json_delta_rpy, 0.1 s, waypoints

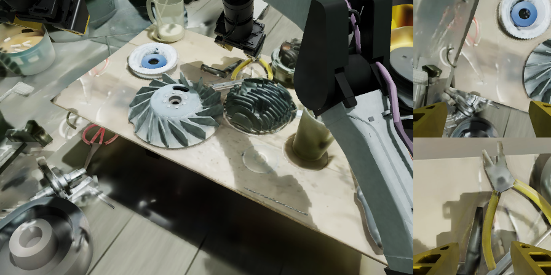R 554 -118 66, 42 -15 -89, -44 -89 -6, 44. L 408 220 196, 48 -7 -87, -15 -99 0, 71. Camera -69 -40 475, 65 -1 -76, 2 -100 3

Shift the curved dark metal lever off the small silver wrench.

{"right": {"position": {"x": -3.8, "y": -10.1, "z": -16.0}, "rotation": {"roll": 0.6, "pitch": 6.6, "yaw": 15.3}, "grip": 0.20}, "left": {"position": {"x": -0.2, "y": 0.1, "z": -0.3}, "rotation": {"roll": 0.2, "pitch": -0.4, "yaw": -0.5}}}
